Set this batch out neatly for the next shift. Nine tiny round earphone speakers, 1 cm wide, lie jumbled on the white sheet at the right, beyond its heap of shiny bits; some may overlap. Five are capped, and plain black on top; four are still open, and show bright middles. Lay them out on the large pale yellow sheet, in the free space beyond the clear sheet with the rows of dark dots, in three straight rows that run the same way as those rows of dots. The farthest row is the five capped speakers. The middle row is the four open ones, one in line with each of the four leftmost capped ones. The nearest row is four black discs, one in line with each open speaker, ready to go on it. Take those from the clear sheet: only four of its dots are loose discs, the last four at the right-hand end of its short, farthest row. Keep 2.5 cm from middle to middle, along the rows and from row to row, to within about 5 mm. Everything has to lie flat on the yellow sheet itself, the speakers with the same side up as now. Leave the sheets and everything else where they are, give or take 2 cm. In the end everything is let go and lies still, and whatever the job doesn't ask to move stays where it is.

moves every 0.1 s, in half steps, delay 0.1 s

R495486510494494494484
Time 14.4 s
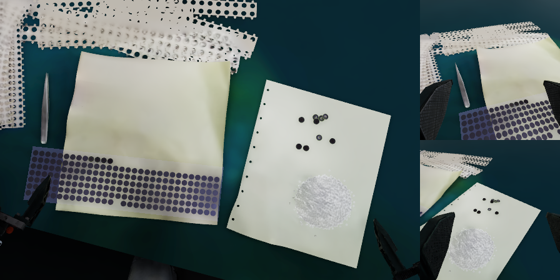C580 R571673257463529588593507537083e558675189 L434677273538530587592494461082e441681203

R489472521487490487484
R474488542472476472476
R463514554460470464483
R454554571447462453475
R455582577441460447483
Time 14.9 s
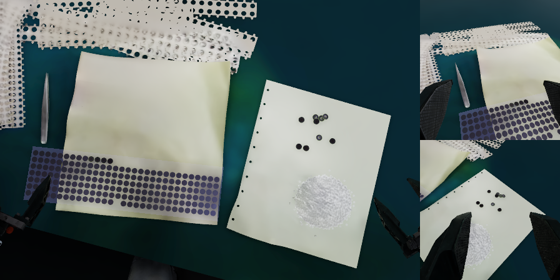C580 R565671266456552574585498552047e570667197 L434677273538530587592494461082e441681203

R455604581435458444476
R458618577432460442483
R470630564435464444491
R481642549435468444500
R496644526447478453500
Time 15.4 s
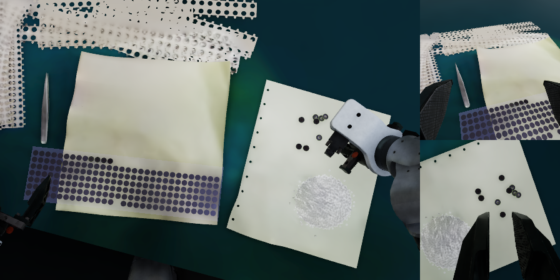C580 R551689287467590530559495581019e578652231 L434677273538530587592494461082e441681203

R509630515464484460500
R519580509483494477500
R515534513497496488500
R513502513504500494500
R503494516506500498500
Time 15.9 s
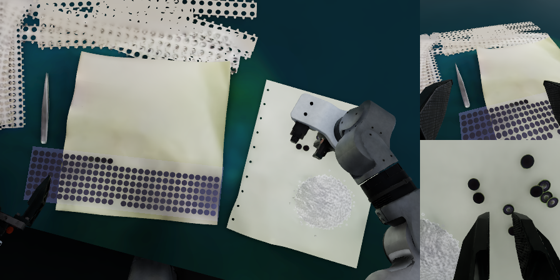C580 R550711288483598504550505586019e568656245 L434677273538530587592494461082e441681203

R503490514506500498500
R503488516506500500500
R501488516506500500500
R503488516506500500500
R501488514506500500500
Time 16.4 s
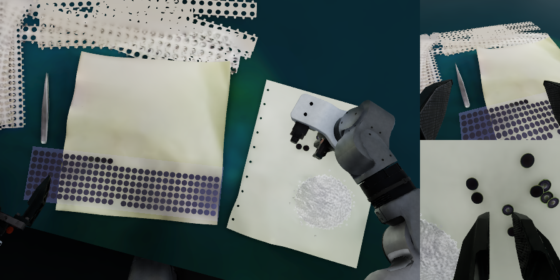C580 R551712289484599505550504586019e568657246 L434677273538530587592494461082e441681203

R499492510
R500494506
R500496502
hold
hold
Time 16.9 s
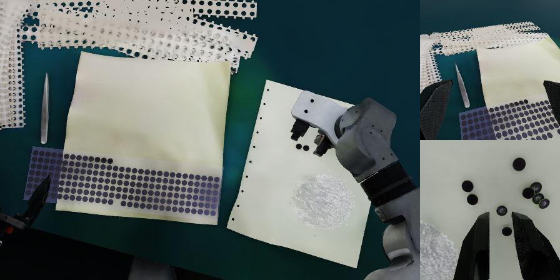C580 R550710290484598507550503587019e568656246 L434677273538530587592494461082e441681203

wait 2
R502506500
R504512502
R502516502
R500516498
R500516496
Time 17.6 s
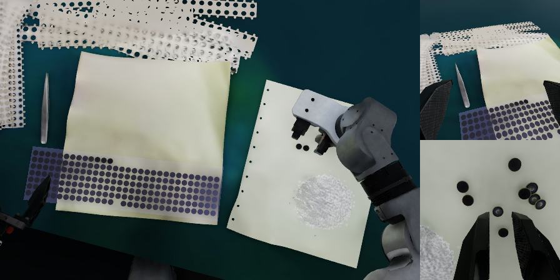C580 R551711291484598508550502587019e568657246 L434677273538530587592494461082e441681203

R500514494
R498514496
R498512496
R498510496
R500508494
